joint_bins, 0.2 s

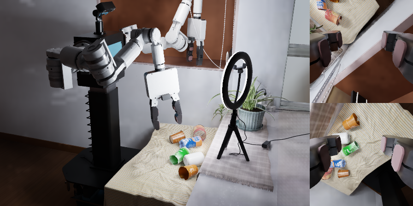R joints 0 62 25 -105 -90 -108 -51, 493 -255 286, 12 6 -99, -81 -58 -14, 101. L joints -15 101 54 68 85 -148 15, 463 416 456, -2 -1 -100, -71 71 0, 102. Camera 935 -1682 943, -32 88 -34, 94 34 0

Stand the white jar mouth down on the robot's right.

127 132 106 128 110 152 149 255 128 128 128 128 128 128 128 255
